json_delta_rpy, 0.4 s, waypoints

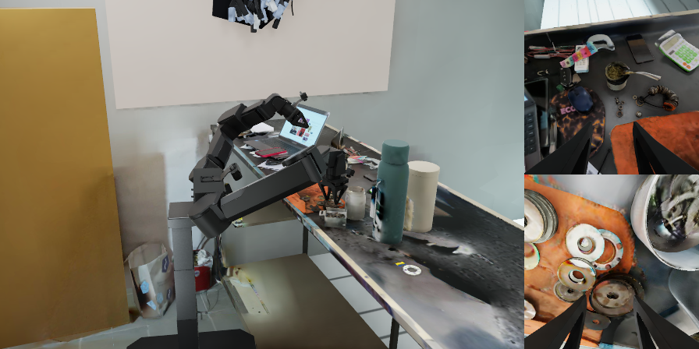R 564 -83 37, 0 1 -100, 49 -87 -1, 46. L 544 318 224, 77 0 -64, 0 -100 -1, 40. Base. Camera 77 -1732 756, 13 93 -34, 99 -13 0

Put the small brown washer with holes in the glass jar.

{"right": {"position": {"x": 0.7, "y": -0.5, "z": -10.7}, "grip": 0.48}, "left": {"position": {"x": 0.0, "y": -0.2, "z": 0.0}, "rotation": {"roll": 0.1, "pitch": 0.0, "yaw": -0.1}, "grip": 0.39}}
